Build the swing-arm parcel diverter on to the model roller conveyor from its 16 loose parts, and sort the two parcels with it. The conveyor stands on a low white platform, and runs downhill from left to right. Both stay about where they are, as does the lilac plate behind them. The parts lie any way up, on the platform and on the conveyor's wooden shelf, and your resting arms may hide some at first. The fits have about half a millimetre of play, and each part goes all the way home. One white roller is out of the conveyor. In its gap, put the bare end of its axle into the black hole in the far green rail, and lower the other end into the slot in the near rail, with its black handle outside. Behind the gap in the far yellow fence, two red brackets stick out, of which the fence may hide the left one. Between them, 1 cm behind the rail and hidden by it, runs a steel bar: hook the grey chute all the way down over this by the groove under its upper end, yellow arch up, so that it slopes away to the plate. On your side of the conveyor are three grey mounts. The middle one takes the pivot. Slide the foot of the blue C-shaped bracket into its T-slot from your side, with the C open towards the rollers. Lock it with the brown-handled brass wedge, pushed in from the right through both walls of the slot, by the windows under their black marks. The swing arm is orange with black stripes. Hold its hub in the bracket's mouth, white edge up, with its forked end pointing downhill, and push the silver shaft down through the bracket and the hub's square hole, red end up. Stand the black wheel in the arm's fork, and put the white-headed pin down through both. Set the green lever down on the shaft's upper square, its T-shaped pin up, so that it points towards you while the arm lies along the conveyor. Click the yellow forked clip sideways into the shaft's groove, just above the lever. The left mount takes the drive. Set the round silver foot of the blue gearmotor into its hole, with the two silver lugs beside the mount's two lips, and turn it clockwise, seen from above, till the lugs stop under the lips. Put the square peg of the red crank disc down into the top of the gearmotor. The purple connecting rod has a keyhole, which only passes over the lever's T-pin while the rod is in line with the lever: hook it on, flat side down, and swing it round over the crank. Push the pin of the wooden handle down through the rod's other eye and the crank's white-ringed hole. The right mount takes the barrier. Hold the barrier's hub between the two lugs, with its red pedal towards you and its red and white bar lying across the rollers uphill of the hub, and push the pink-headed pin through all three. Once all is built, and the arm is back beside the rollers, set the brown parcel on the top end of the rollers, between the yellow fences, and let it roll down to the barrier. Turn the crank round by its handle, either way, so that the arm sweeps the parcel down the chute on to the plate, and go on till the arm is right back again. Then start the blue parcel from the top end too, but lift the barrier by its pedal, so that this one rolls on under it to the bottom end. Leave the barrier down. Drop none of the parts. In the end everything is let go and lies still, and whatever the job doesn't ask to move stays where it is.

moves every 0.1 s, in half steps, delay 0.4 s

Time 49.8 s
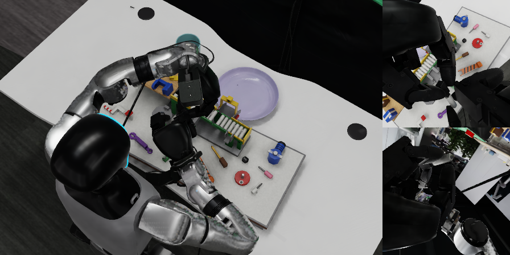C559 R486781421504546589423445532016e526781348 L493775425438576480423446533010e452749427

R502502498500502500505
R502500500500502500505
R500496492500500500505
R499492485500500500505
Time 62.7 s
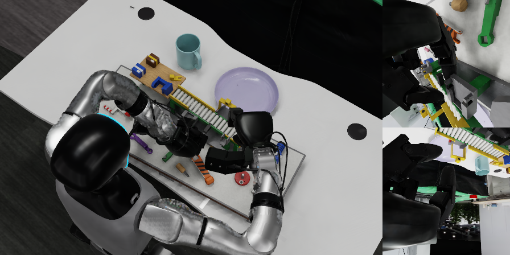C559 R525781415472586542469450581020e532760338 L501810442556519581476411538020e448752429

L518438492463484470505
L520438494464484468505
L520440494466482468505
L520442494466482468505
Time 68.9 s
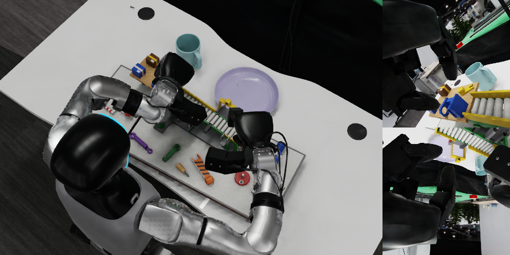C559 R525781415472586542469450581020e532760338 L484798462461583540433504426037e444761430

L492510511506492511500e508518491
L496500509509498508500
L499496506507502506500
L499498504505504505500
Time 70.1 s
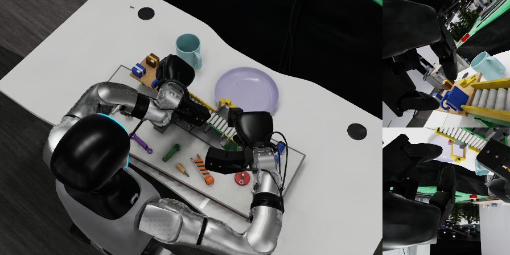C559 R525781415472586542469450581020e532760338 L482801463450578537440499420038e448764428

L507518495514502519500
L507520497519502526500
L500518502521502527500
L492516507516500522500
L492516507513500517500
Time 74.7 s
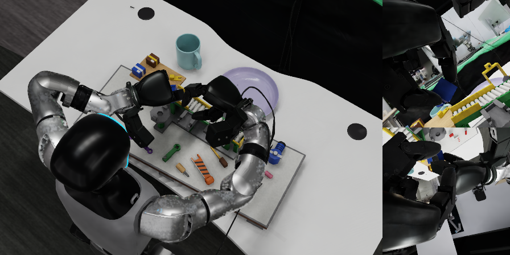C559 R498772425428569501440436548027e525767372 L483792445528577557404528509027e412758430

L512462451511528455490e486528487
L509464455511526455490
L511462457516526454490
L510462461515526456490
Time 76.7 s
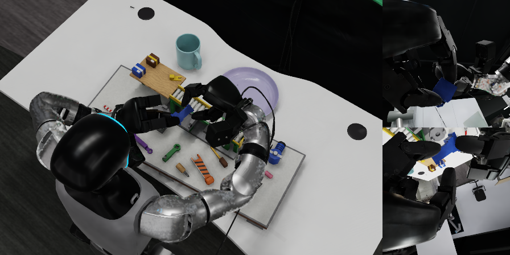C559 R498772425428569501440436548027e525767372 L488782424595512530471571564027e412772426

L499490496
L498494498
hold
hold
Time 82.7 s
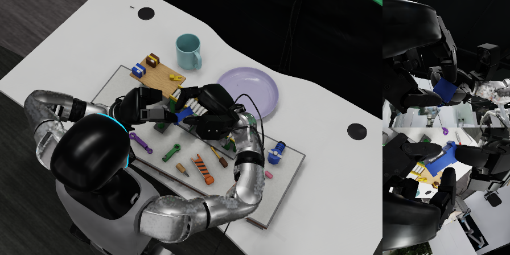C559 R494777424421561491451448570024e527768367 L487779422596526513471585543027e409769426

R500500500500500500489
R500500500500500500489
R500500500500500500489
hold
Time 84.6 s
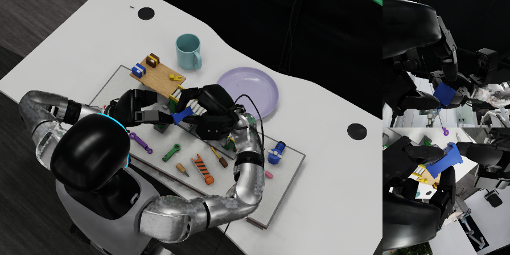C559 R494778424421561491451448570015e527769367 L483779420596526513471586542035e405768424

L497502495502500500505
L498504498
L498504498
L498504498
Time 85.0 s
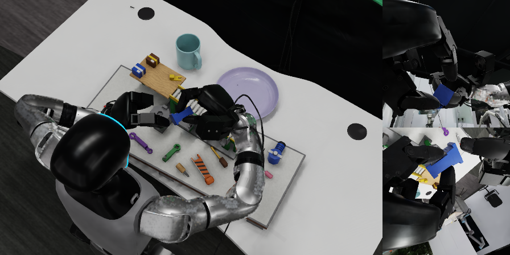C559 R494778424421561491451448570015e527769367 L481779419596526512471586543035e403769423

L498504498
hold
hold
hold
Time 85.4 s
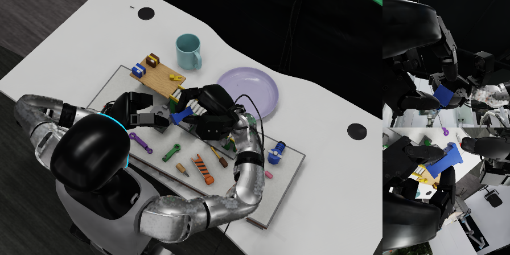C559 R494778424421561491451448570015e527769367 L481779419596526513471585543035e403769423

L499496504487502512500
L498492508477502522500
L497482516470502528500
L497476522468502528500
L496472530466502528496
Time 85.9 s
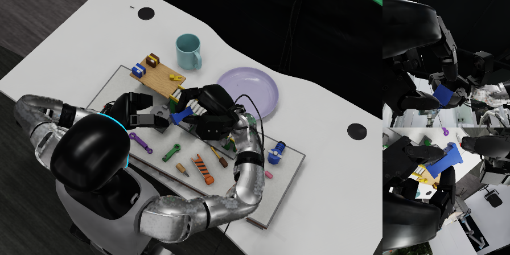C559 R494778424421561491451448570015e527769367 L481780419595529512469585543035e403768423

L495472536466502528500
R500502502507502485490 L494476546465500529500
R500504502516504471490 L493480552465500529500
R497510504520504461490 L492486558466500528500
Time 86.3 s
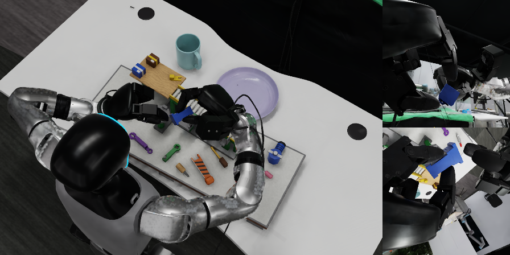C559 R494778424421561491451448570015e527768367 L480777422588547505453584529036e401761423

R494512507523504460490 L490492559468500528500
R494518509521504459490 L489500563468500526493
R496522511523504460490 L489508561468500526493
R495526513523504460490 L489518563468498526492
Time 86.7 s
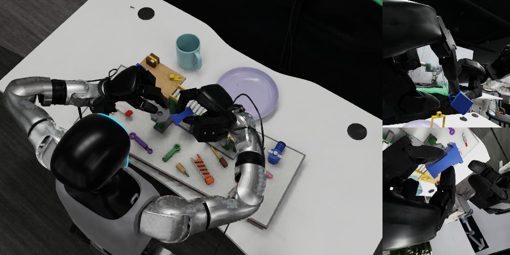C559 R494779424430572497446450567015e528767366 L478774430577564493437577513036e401755424

R495528515523506458490 L489522563468498526495
R497530516523506458490 L490528559468496526494
R496532518525506458490 L490530557470496526500
R496536518525506460490 L491530551472496527500
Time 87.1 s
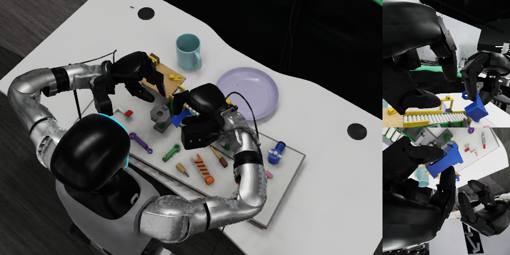C559 R492783426449586508435456562015e529765365 L477778439563575478424565501030e405755426

R494538517523506460490 L494528548472496525500
R494538517523506460490 L494518538472496525500
R496536520525506458490 L495510532472496525500
R496538520525506458490 L497496522483496515500
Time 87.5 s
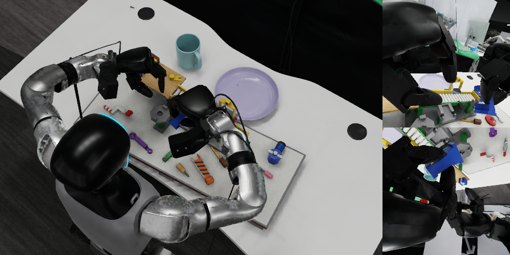C559 R491789428472594521427465559015e529766365 L475786447547580462412547491025e411759429

R496538518525506458490 L500488518491494502500
R499536516525504458490 L501484513499494496500
R501536516525504458490 L504482511501496494500
R502522511518504473490e487524503 L504484511501496494500
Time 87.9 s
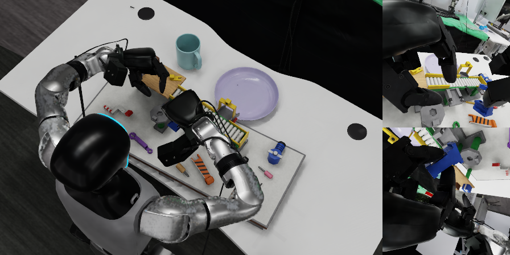C559 R489796431496594533421476557015e528769366 L474791450532580449405529485025e417762431

R502518509516504475490 L504484511501496494500
R504516509516504475490 L505486507
R501516513518504475490 L503490505
R501514506512502484490 L502494502
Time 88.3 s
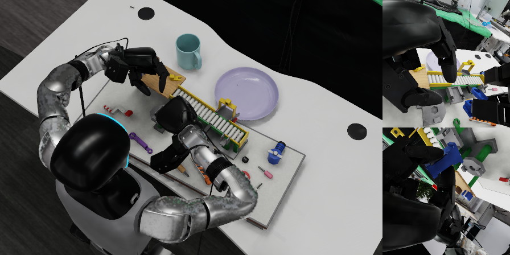C559 R488803433516588544418487556015e525773367 L474791451533579448405529484025e418762431

R505510505510504484490 L500496502
R505510505510504484490
R505514505512504482490
R501516504512502482490
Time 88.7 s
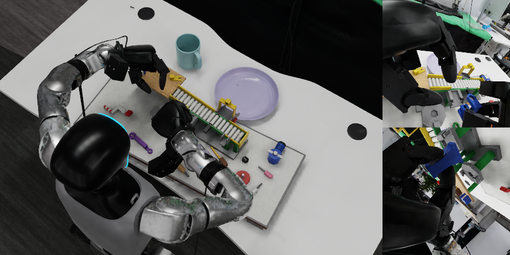C559 R488806434527582550417493556015e523776368 L474789452535579449406531483025e418762431

R501512504512502484490
R501506504508502489490
R502500502505500495490
hold
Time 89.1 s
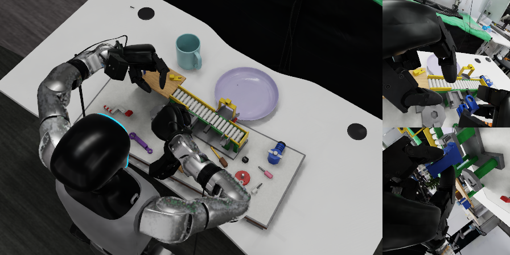C559 R489809434536576553418499557015e522777368 L474789452535579449406531483025e418762431

hold
R496498501
R496498501
hold
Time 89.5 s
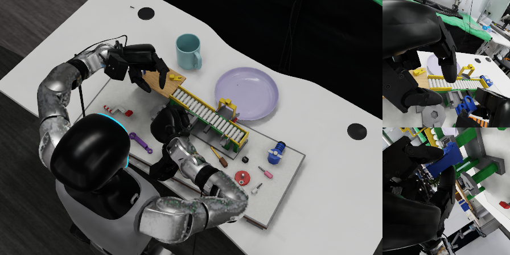C559 R490810435540574555419501558015e521779368 L474789452535579449406531483025e418762431

R500498502504506499490
R498496502511514498490
R500496502509512498490
R502496502505506497490
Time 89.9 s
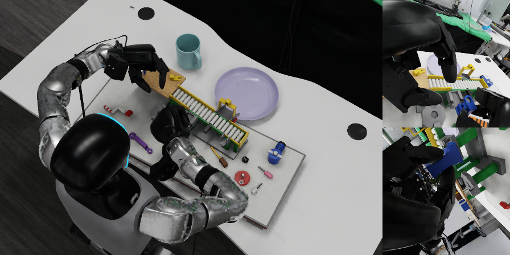C559 R490810435540573556418501558015e521779368 L474789452535579449406531483025e418762431

R502500502
R504504503
R505508505
R505508505
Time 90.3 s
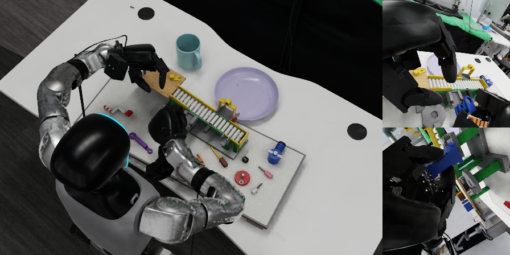C559 R489809435543570557421498562015e519781368 L474789452535579449406531483025e418762431

R502506502
hold
R501502504
R505502507
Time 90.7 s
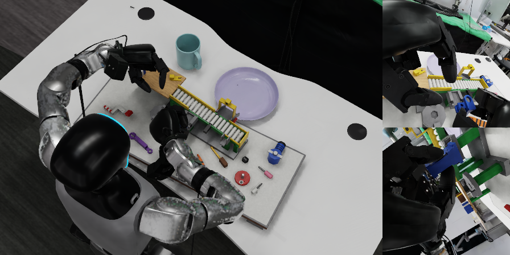C559 R490810436544570556422499562015e519781368 L474789452535579449406531483025e418762431

R508500510
R508498512
R509498514
R511498515
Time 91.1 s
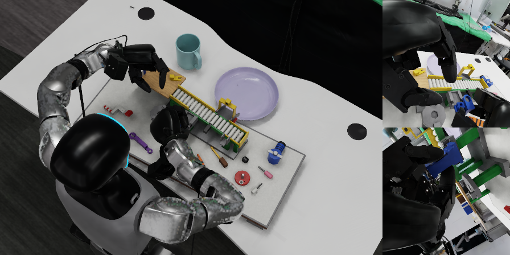C559 R490811436544570556422499562015e519781369 L474789452535579449406531483025e418762431

R511498515
R512498513
R512498513
R510500512
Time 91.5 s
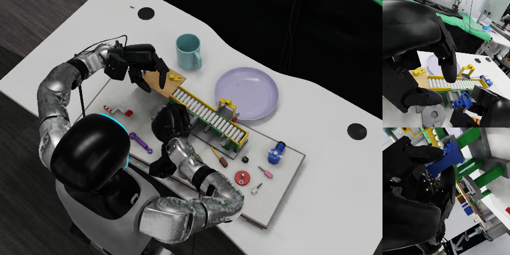C559 R491811438544569557421499562015e519780369 L474789452535579449406531483025e418762431

R512500513
R513500515
R513500515
R512500513
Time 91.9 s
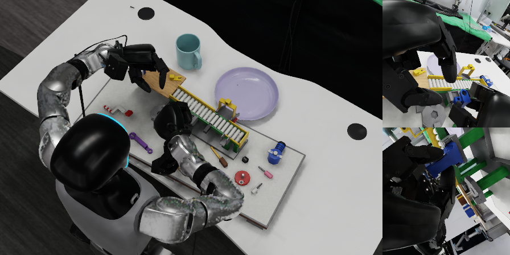C559 R492811439544569557421499562015e519780370 L474789452535579449406531483025e418762431

R512500513
R512500513
R512500513
R510500510
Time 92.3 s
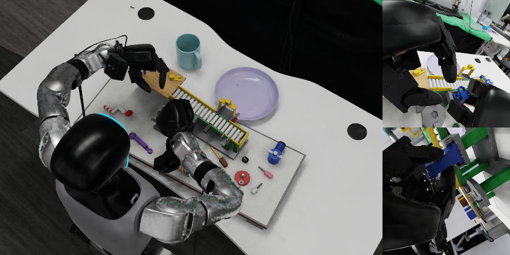C559 R494811442544569557421499562015e518779371 L474789452535579449406531483025e418762431

R507500508
R505500505
R504500503
R504500503
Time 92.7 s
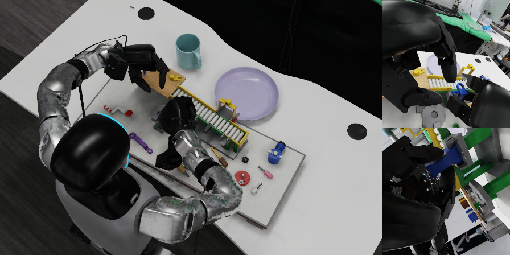C559 R495811443544569557421499562015e518779372 L474789452535579449406531483025e418762431

hold
hold
hold
hold
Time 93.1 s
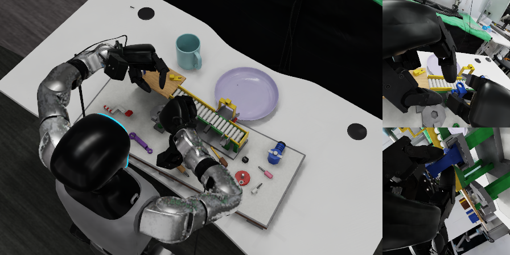C559 R496811444544569557421499562015e518779372 L474789452535579449406531483025e418762431

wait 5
R504500501500502500516
R504500501500502500516
R499498496500502500513
R490494488500500500509
R477490475500500502507
R469488465500500500506
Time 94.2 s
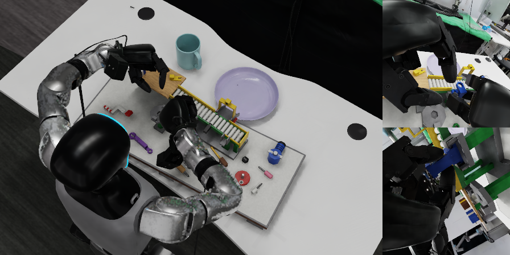C559 R496811444544569557422499562017e518779372 L474789452535579449406531483025e418762431

R476490468505502515505
R483490476508506530505
R494490482510510541505
R497484487513512546505
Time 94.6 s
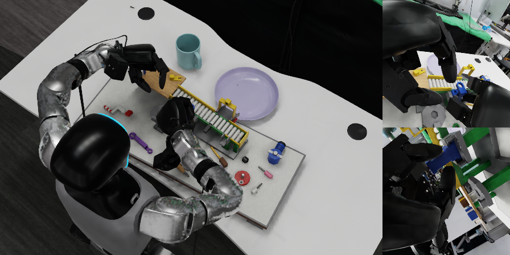C559 R493810440544571556422499563021e518780371 L474789452535579449406531483025e418762431

R503484486513514544505
R505482485513516544500
R510482484514516542505
R512484482514518542500
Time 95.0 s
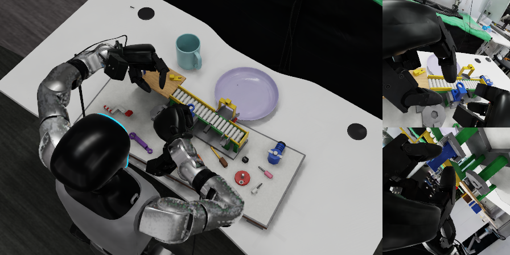C559 R491810436532576557428481566021e519783366 L474789452535579449406531483025e418762431

R514486481514520542500
R517486479514522540500
R521486478514522540500
R521486476515524538500
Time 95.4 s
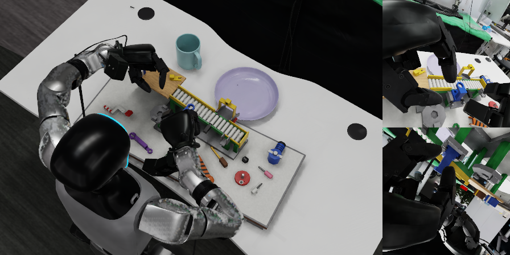C559 R493809433518579559443460572022e518787359 L474789452535579449406531483025e418762431

R524488474513526537500
R526490475511526535500
R526492473511528535500
R528494473509528533500
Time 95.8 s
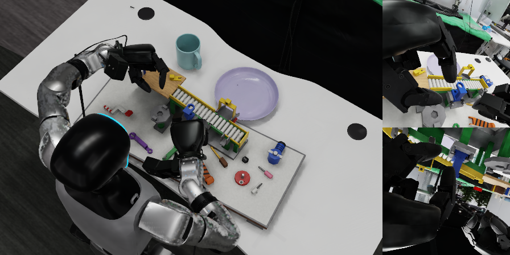C559 R496808430509578562463445575022e517790353 L474789452535579449406531483025e418762431

R530498472508530532505
R529498471508532532505
R530504472506534532505
R532504472504534529500
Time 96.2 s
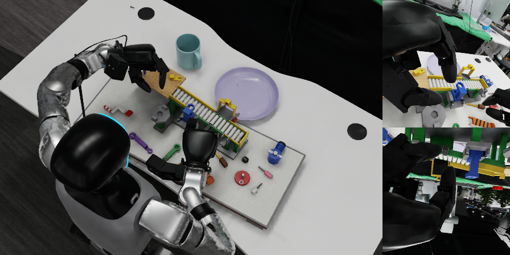C559 R503808424505576565494436576022e513793346 L474789452535579449406531483025e418762431

R532510472501534527500
R530512472499534526500
R530518472495536525500
R530522472493536525500
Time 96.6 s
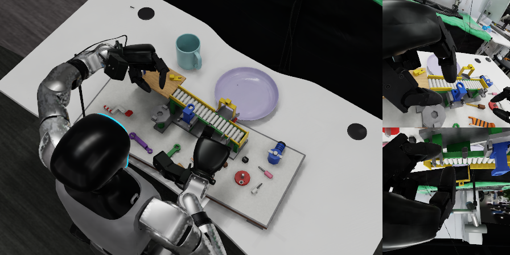C559 R510809419504575565523435573022e509795341 L474789452535579449406531483025e418762431

R528528473489536524500
R526532475487534524500
R523540478481534521500
R520544482479532520500
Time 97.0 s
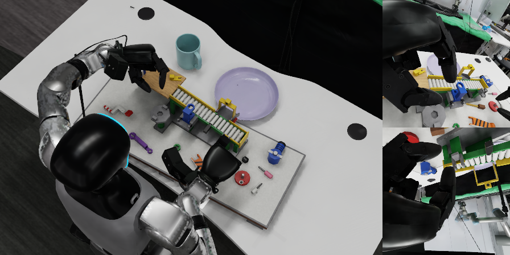C559 R517812415508578562549443566023e504797340 L474789452535579449406531483025e418762431

R511530488485520513500
R506528493483518511500
R500528498483516511500
R500530498481516510500e482504529
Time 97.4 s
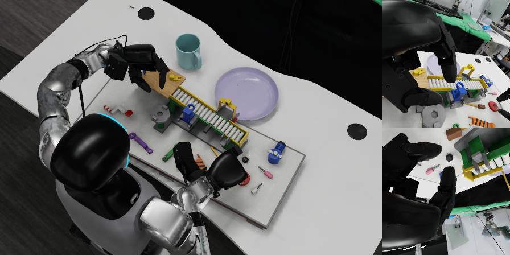C559 R522818411510584553570456557023e501799343 L474789452535579449406531483025e418762431

R497522495488508508500
R498514500489506502500
R495510505489504502500
R494514507487506503500
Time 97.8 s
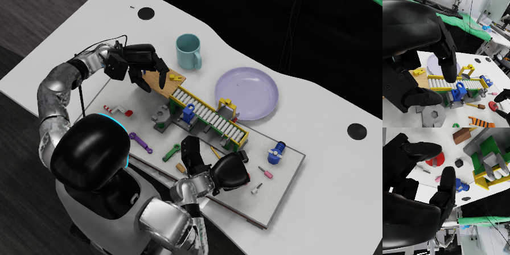C559 R524823411508590544580468551023e500799348 L474789452535579449406531483024e418762431

R491516506489504504500
R491516506489504504500
R491514504489504504500
R491508504493500503500e485500511
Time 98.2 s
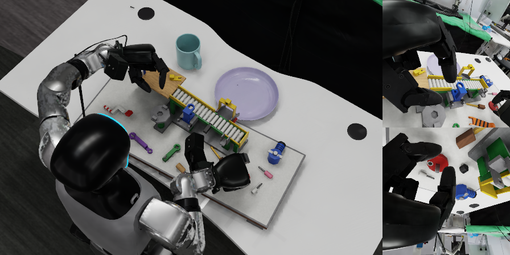C559 R525825411507592537584474547023e498799352 L474789452535579449406531483024e418762431

R489504502e485502503
R495496503499496494500
R495496505499494494500
R493498503499494496500
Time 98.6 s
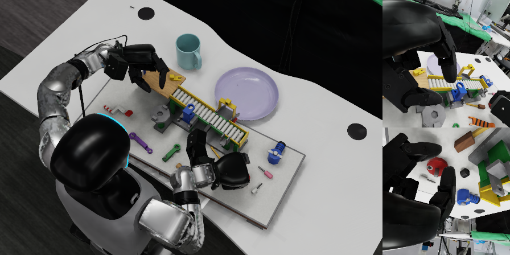C559 R525828411504595531588481545023e498799356 L474789452535579449406531483024e418762431

R491496506501494496500
R491496504
R493496503
R498498502
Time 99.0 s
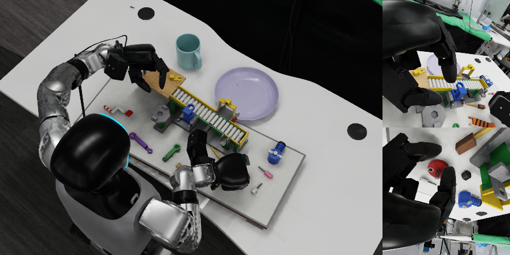C559 R525828411505595531587481545023e496799356 L474789452535579449406531483024e418762431

hold
hold
hold
R494502511500498500500
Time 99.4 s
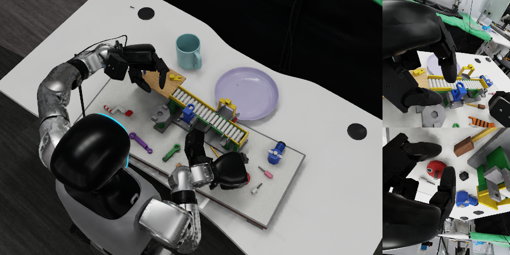C559 R524828412506595531586479547023e496799356 L474789452535579449406531483024e418762431

R487502522
R490502518
R492506517500496502500
R493508515
R493508515502496502500
R493508515
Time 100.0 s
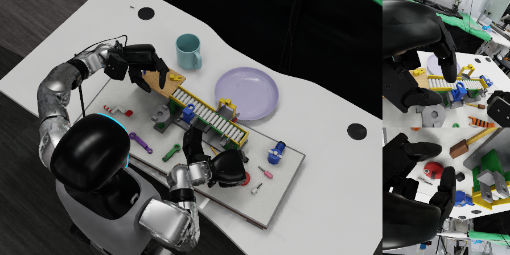C559 R523828414506595532585479547023e495799357 L474789452535579449406531483024e418762431

R498506510e489500506 Le500498500
R496508509e486500507
R499504506e497498505 Le500500500
R499506504
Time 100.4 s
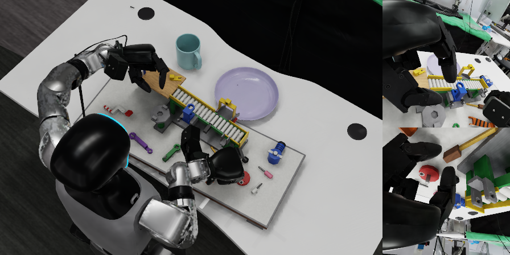C559 R522829416505595532584478549023e494799359 L474789452535579449406531483024e418761431

R497504504e505498505 Le500500500
R494508507
R494506507e501498504 Le500500500
R496510507
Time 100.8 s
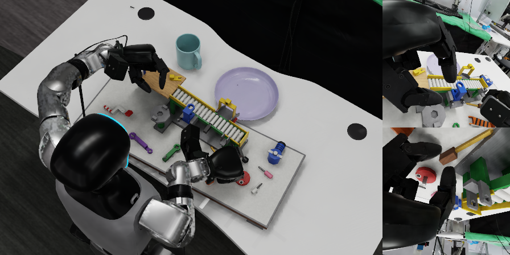C559 R522830417505594533585479549023e493799360 L474789452535579449406531483024e418761431

R497508505500498502493
R497508504500498502493
R497502505500498502479
R497502504500500502480
